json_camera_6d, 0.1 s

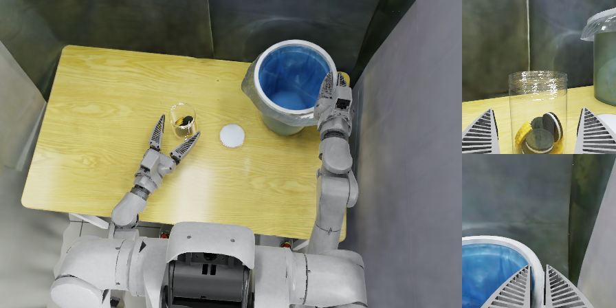R 296 -220 1171, 16 -75 64, 98 17 -5, 18. L -163 -90 1321, 44 -82 35, 90 42 -13, 118. Camera 1293, 0 -31 -95
{"right": {"position": [0.296, -0.220, 1.171], "rotation": [0.067, -0.634, -0.770, 0.984, 0.168, -0.052], "gripper": 0.018}, "left": {"position": [-0.163, -0.090, 1.321], "rotation": [0.043, -0.375, -0.926, 0.896, 0.425, -0.131], "gripper": 0.118}}

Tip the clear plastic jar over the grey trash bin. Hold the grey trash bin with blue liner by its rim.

{"right": {"position": [0.296, -0.220, 1.171], "rotation": [0.067, -0.634, -0.770, 0.984, 0.169, -0.053], "gripper": 0.013}, "left": {"position": [-0.158, -0.097, 1.327], "rotation": [0.043, -0.377, -0.925, 0.896, 0.424, -0.131], "gripper": 0.120}}
